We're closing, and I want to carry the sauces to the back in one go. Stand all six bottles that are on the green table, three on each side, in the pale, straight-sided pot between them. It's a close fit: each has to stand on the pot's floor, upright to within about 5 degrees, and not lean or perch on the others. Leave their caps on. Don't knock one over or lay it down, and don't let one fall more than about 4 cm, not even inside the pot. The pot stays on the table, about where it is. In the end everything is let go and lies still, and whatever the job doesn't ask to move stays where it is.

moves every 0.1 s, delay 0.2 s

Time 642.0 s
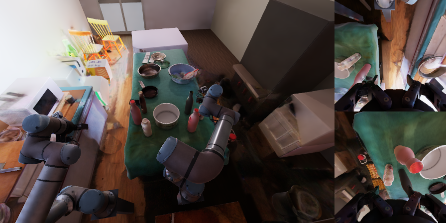C552 R576705430506588547401500514088 L362683356493589545401501483088

R516534536502507499500
R509520522501504500500
R505510512
R502504506
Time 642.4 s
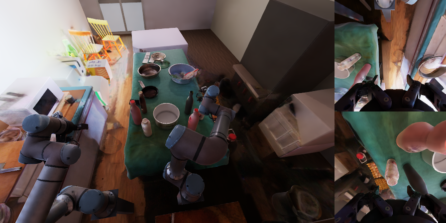C552 R583718444512587548403500524088 L362683356493589545401501483088

R501502503
hold
hold
hold
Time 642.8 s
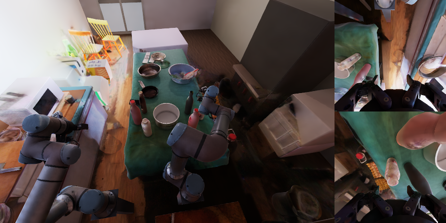C552 R584721447512587548403500525088 L362683356493589545401501483088

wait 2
R500503501500500500482
R500507502500500500482
R501510503500500500483
R501513503
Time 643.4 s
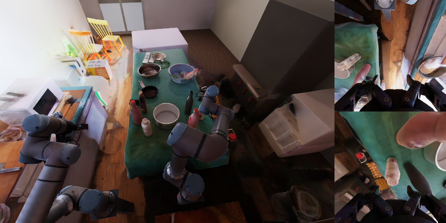C552 R584721447512587548403500525088 L362683356493589545401501483088

R501514503
R500513503
R500513502
R500512502
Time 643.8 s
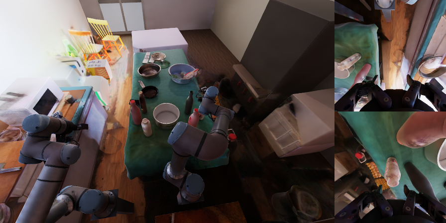C552 R584723448512587548403500525070 L362683356493589545401501483088

R500511502
R500510501
R500509501
R500508501
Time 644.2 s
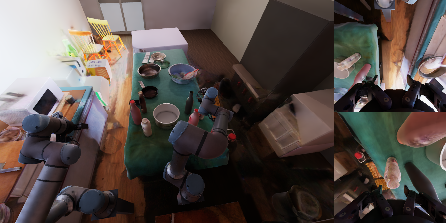C552 R584726449512587548403500525070 L362683356493589545401501483088

R500507501
R500507501
R500506500
R500506500
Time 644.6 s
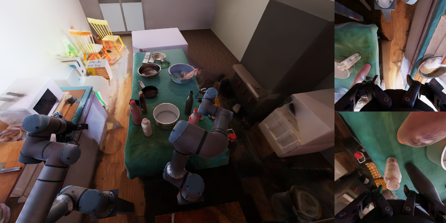C552 R584728450512587548403500525070 L362683356493589545401501483088

R500506500
R500506500
R500506500
R500506500
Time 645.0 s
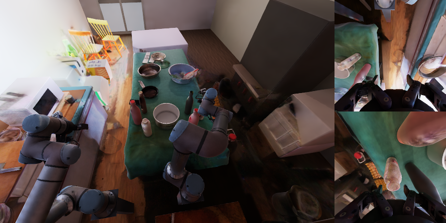C552 R584729450512587548403500525070 L362683356493589545401501483088

R500505500
R500505500
R500505500
R500505500
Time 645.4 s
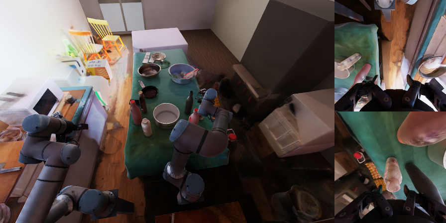C552 R584729450512587548403500525070 L362683356493589545401501483088

R500504500
R500504500
R500503500
R499502499
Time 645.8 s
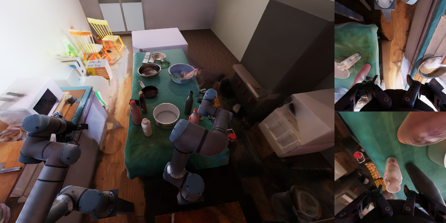C552 R584730450512587548403500525070 L362683356493589545401501483088

R499502499
hold
hold
hold
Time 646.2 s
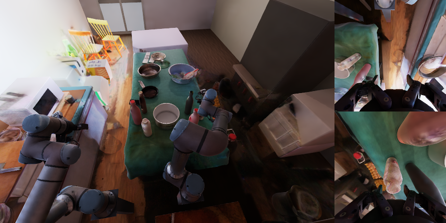C552 R584731450512587548403500525070 L362683356493589545401501483088

hold
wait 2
R501499500500500499460
R501499500500500499460
R500499500500500500460
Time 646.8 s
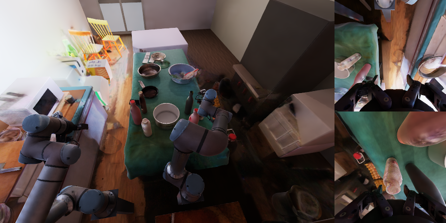C552 R584731450512587548403500525070 L362683356493589545401501483088

hold
R500499500500500500460
R500499500500500500460
R500499500500500500460
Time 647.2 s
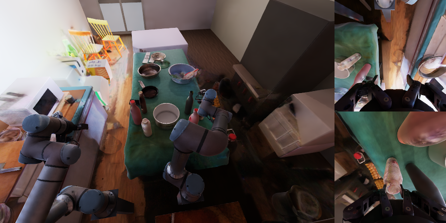C552 R584731450513587548403500525044 L362683356493589545401501483088

R500499501500500500460
hold
hold
hold
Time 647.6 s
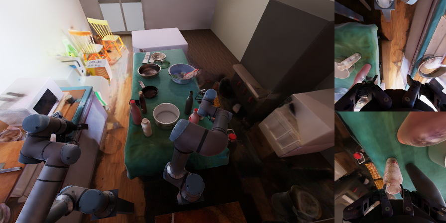C552 R584731450513587548403500525044 L362683356493589545401501483088

hold
R500491500
R500481500
R493460499
R487441498
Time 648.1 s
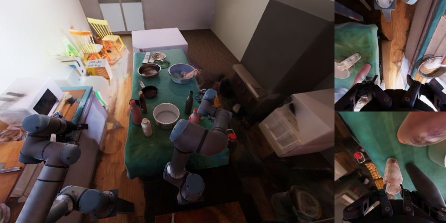C552 R584730450513587548403500525044 L362683356493589545401501483088

R480427496
R475418495
R472414495
R478433496
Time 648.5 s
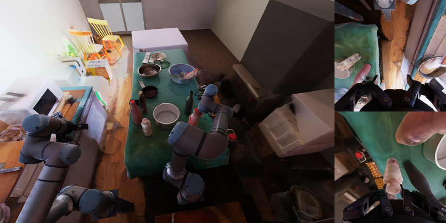C552 R582719450513587548403500525044 L362683356493589545401501483088

R477432496
R476431495
R474424495
R479439496
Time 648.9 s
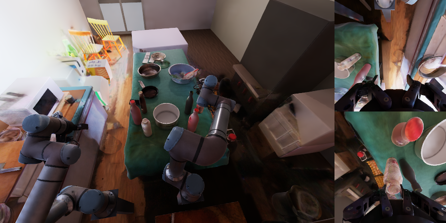C552 R577703449513587548403500525044 L362683356493589545401501483088

R485456497
R491474497
R495487498
R498494499
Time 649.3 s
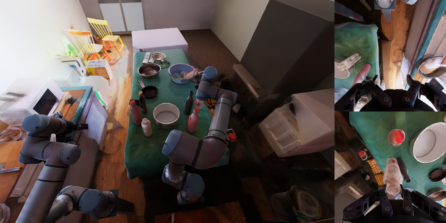C552 R571686449513587548403500525044 L362683356493589545401501483088

R499497499
hold
hold
hold
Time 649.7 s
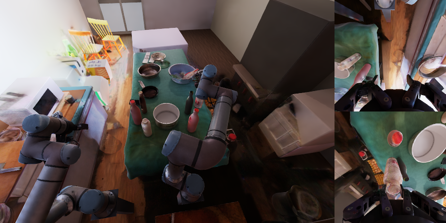C552 R570684448513587548403500525044 L362683356493589545401501483088

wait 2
R479504498500496500490
R427513490500485500490
R362524474500471500490
R371522475500472500490
R398518478500478500490
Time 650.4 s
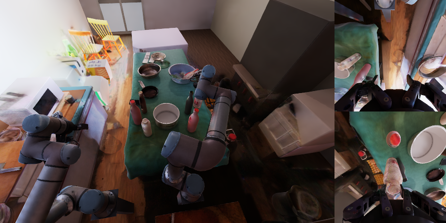C552 R564684448511587548402500522044 L362683356493589545401501483088

R376523461500472500490
R406518468500479500490
R380525451500472500490
R409519460500478500490
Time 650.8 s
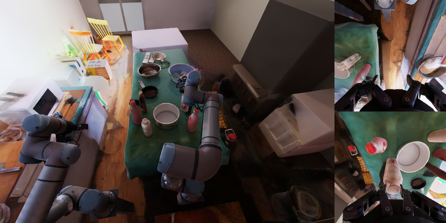C552 R535689441500587550400500500044 L362683356493589545401501483088

R416519460500480500490
R443513471500486500490
R464509481500491500490
R480505489500495500490
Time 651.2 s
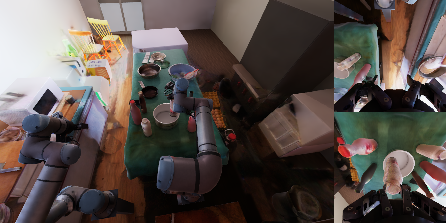C552 R511694431490587549402500481044 L362683356493589545401501483088

R490503494
R495502497
R497501499
hold
